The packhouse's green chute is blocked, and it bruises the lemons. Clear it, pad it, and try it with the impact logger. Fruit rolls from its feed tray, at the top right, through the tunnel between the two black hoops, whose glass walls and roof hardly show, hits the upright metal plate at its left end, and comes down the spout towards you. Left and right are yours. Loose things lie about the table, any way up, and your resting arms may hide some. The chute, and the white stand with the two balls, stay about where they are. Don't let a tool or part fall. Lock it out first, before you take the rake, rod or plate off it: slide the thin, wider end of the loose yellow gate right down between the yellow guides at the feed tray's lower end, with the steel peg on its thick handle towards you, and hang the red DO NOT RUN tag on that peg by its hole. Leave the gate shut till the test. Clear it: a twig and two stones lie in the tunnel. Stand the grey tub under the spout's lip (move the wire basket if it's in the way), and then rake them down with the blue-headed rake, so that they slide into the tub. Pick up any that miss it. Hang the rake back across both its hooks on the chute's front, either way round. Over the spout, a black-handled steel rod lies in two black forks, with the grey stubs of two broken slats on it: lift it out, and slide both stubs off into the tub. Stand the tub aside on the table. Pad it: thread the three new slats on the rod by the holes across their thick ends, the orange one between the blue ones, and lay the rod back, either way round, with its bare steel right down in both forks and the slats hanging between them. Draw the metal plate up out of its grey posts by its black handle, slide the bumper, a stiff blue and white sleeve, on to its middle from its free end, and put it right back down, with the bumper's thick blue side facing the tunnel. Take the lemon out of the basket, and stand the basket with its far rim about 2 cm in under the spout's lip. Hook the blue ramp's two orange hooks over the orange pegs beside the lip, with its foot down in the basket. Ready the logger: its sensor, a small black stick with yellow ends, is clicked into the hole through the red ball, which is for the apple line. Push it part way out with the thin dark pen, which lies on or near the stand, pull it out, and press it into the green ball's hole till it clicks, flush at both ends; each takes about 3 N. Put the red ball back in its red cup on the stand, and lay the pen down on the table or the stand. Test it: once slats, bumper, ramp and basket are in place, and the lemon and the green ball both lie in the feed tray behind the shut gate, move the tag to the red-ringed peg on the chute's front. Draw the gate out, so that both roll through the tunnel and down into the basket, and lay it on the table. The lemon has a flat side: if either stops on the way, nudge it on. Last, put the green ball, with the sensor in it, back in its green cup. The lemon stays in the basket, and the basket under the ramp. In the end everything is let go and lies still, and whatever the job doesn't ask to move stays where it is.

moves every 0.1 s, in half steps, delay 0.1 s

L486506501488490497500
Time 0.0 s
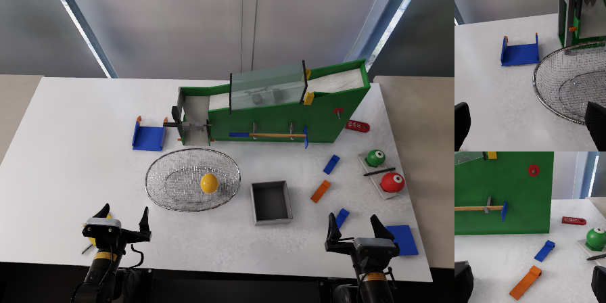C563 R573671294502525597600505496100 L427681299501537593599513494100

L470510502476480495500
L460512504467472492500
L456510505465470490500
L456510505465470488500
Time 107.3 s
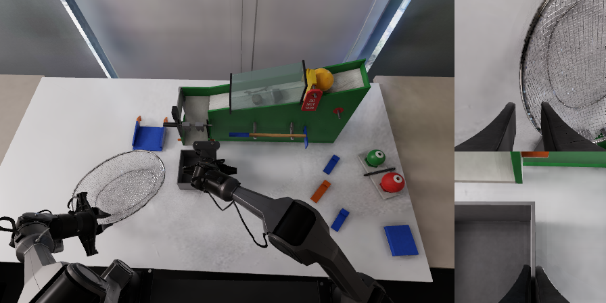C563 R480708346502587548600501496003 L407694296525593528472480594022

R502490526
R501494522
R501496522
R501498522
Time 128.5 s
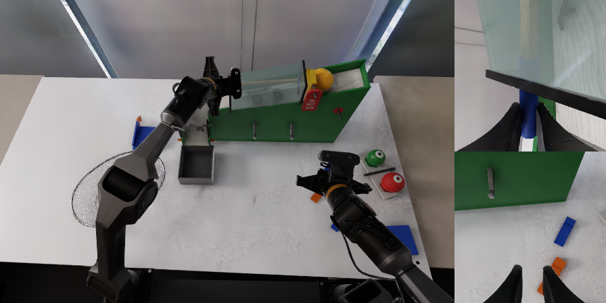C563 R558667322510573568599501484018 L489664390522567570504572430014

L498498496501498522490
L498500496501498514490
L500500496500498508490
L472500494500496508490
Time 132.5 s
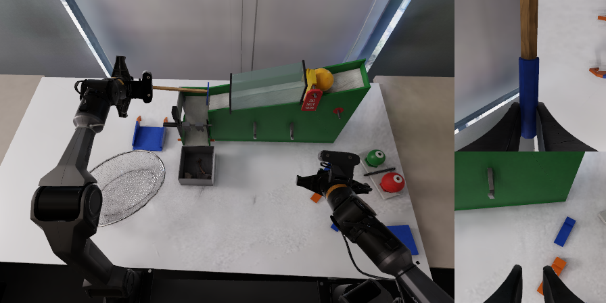C563 R558667322510573568599501484018 L421658387495570572490571430014

L502494500
hold
hold
hold
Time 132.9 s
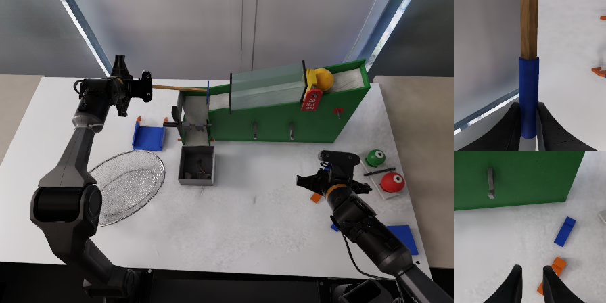C563 R558667322510573568599501484018 L421658387495569572490572431014

hold
L512492473
L525482448
L536478428498502498490
L529490442
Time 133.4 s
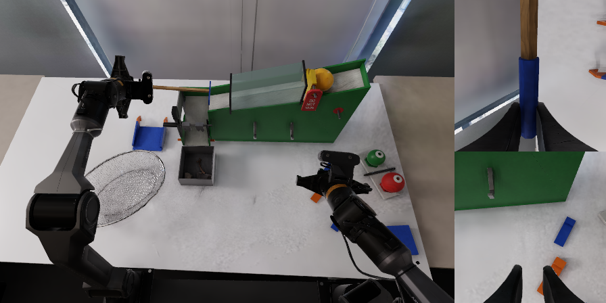C563 R558667322510573568599501484018 L425653381496568573490573432014

L526494438
L526496432
L529492422494498500490
L520496441
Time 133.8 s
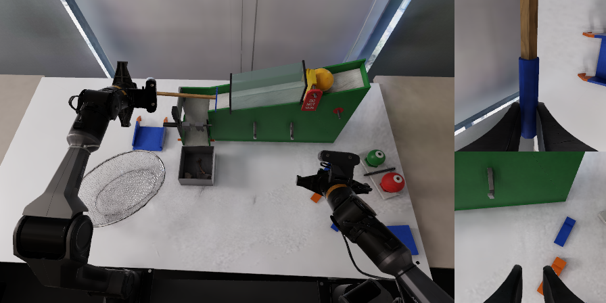C563 R558667322510573568599501484018 L430649371498568574490573432014

L522496441
L528498434494498498490
L536496424494500498490
L524500440
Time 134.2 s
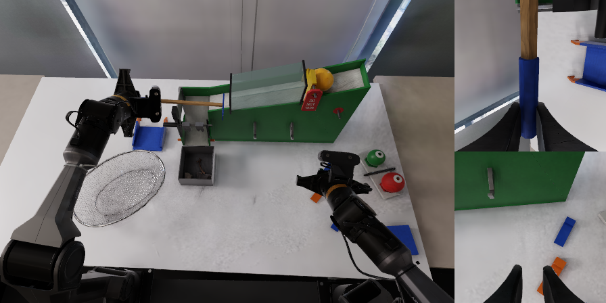C563 R558667322510573568599501484018 L436644359499568574491573432014

L531506444
L539512442494498500490
L550514433494498500490
L535514448494498500490
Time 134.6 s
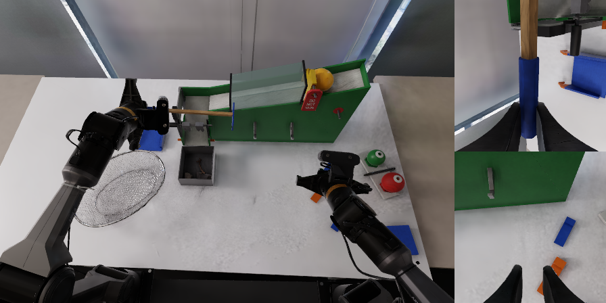C563 R558667322510573568599501484018 L443643351501568573492573432014

L540524460494496500490
L552536465496496500490
L566544464496498498490
L546536473
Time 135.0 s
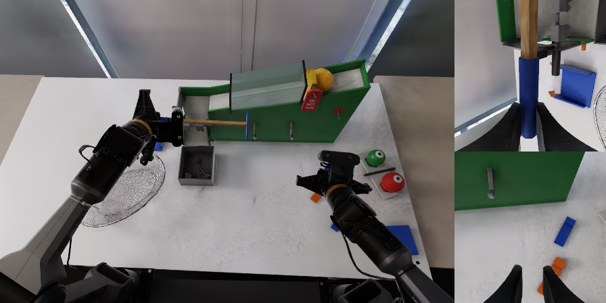C563 R558667322510573568599501484018 L452646344502569573493573431014

L545540487
L550550499
L562564504496498502490
L548558505494498502490
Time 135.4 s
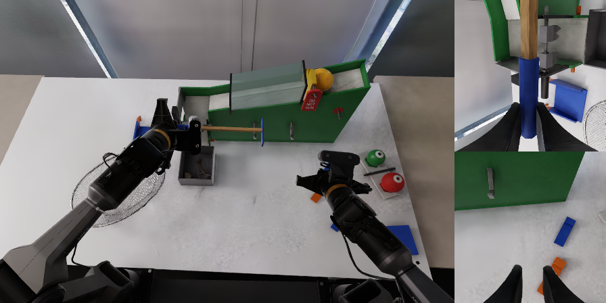C563 R558667322510573568599501484018 L461651343503569573495573431014

L549558513
L555558521
L566564528500500500490
L551548523
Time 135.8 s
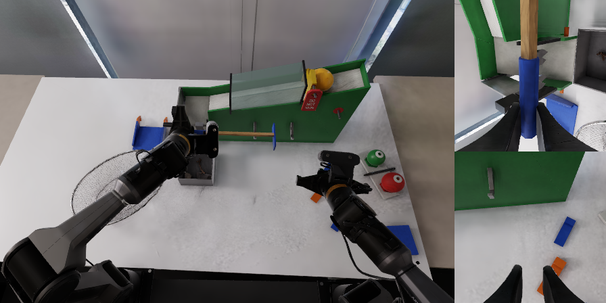C563 R558667322510573568599501484018 L470660345502571571495571429014

L552544527
L554546533
L562552538
L550544529
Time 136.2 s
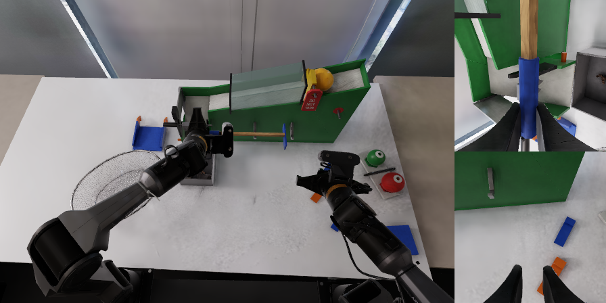C563 R558667322510573568599501484018 L479667349502570571496571430014

L550544529502502500490
L552548533
L558552537502502498490
L548546529
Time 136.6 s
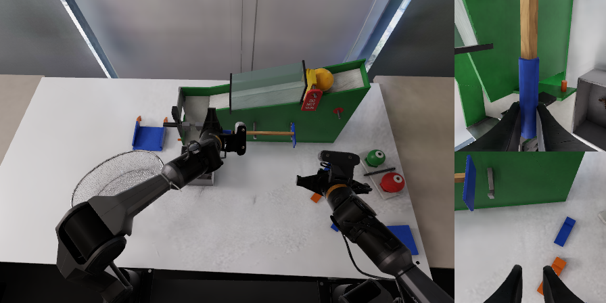C563 R558667322510573568599501484018 L487674354503570571496571430014

L542540526
L537534524
L535532520
L529528516
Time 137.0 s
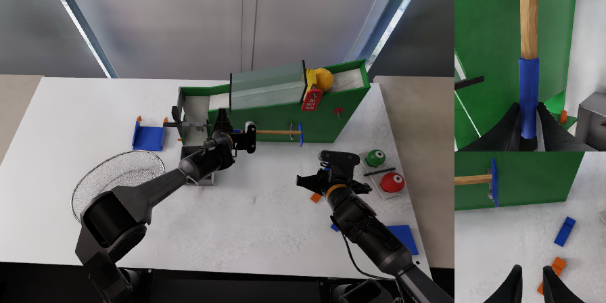C563 R558667322510573568599501484018 L493680358504570571497571430014

L525524515
L521522513
L519520511
L517520509
